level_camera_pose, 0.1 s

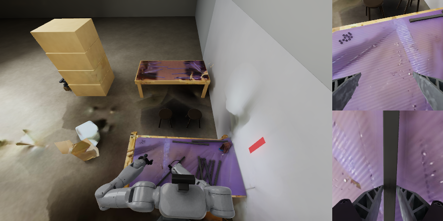R 34 1488 346, -23 96 16, 66 27 -70, 20. L -200 1309 422, 20 83 53, 95 -2 -33, 83. Camera 1539, -1 78 63, 100 1 0
R508872337477596516566527430020 L450827356520583553595498467083

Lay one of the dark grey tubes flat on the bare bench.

R507872337477596516566527430000
